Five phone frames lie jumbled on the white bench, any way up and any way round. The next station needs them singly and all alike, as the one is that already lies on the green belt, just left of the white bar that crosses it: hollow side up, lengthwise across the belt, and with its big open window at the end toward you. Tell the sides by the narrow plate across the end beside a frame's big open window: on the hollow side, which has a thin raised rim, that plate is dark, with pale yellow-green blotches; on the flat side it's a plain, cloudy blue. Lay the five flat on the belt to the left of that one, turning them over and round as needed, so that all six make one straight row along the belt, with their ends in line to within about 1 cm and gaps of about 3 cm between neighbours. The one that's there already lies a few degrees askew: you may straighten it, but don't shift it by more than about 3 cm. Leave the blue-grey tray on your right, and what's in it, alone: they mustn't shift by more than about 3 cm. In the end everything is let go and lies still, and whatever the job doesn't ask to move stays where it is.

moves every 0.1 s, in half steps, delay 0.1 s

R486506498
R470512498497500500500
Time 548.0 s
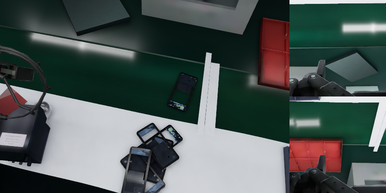C563 R595642297511588546402501522088e549598154 L422639337512587548403500524088e399599188

R430526495492500501500
R395538493489500504500
R359550489485500505500
R341558481483500507500
R335564479482500506500
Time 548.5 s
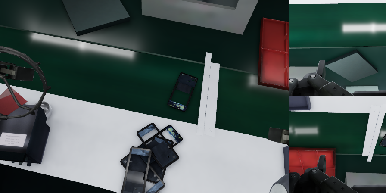C563 R581649297511591540402502522088e550598154 L422639337512587548403500524088e399599188

R335568476482500506500
R340570477482500506500
R341574479481500507500
R343580483478500507500
R343584486477500509500
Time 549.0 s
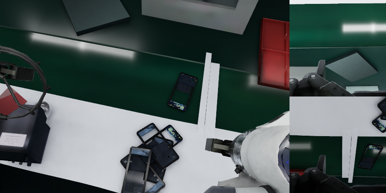C563 R551662293509595530402503521088e554597154 L422639337512587548403500524088e399599188

R343588491477500509500
R341588497477500509500
R337588499477500509500
R334588499477500509500
R333592498474500509500
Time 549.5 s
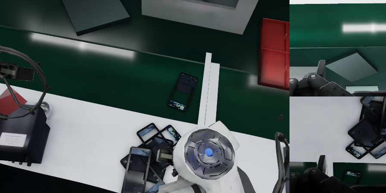C563 R524679290506598519402503519088e555586167 L422639337512587548403500524088e399599188

R333594498474502509500
R340592499475502510500
R350588499477502512500
R383568504479502509500
R413550509483502507500
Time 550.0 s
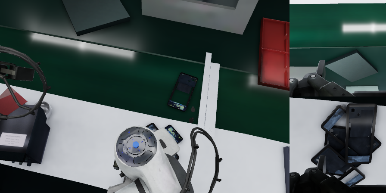C563 R497696287503600507402502518088e550575192 L422639337512587548403500524088e399599188

R449524514489502504500
R471508515
R487498512
R494494510
R496494510
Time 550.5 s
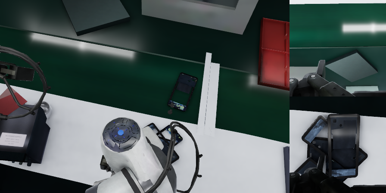C563 R488702287500600500402500519088e548572207 L422639337512587548403500524088e399599188

R498494509
R498494509
R499496504
R500498503
hold
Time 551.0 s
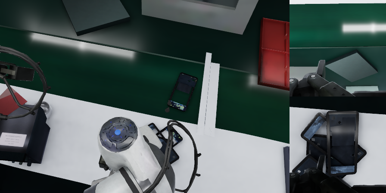C563 R488701288501600501402500519088e548572207 L422639337512587548403500524088e399599188

hold
hold
hold
hold
hold
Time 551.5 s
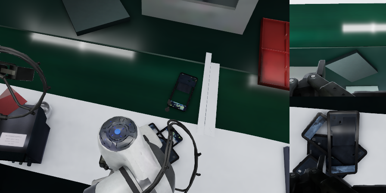C563 R488701288501600501402501519088e548572207 L422639337512587548403500524088e399599188

hold
R500512500
R502524501501500498500
R506552502502500494500
R506578505505500491500
R505606504505500491500
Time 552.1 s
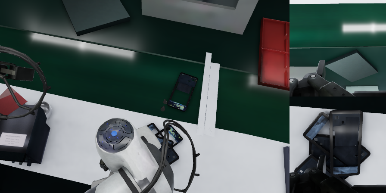C563 R489704289505600502402505519088e547572211 L422639337512587548403500524088e399599188

R506620500504500493500
R498598493
R493596486495500503500
R494594489496500502500
R495586493
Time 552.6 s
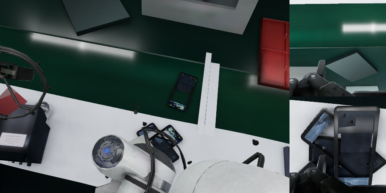C563 R492721291513599507403512519088e550575235 L422639337512587548403500524088e399599188

R492580491
R489560488
R489542488
R488524490
R489510491
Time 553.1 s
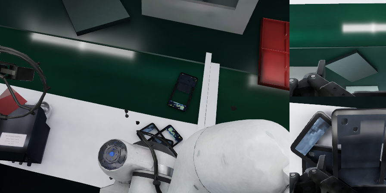C563 R493733291513599505403512521088e553581252 L422639337512587548403500524088e399599188

R491504489
R492502488
R492502488
R495502488
R496506489
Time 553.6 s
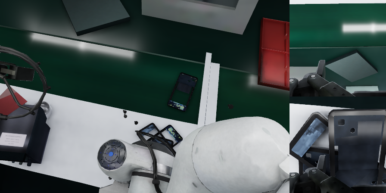C563 R492734291513599505403512520088e552582253 L422639337512587548403500524088e399599188

R501506490
R507510492
R508512494
R507514492
R506514490
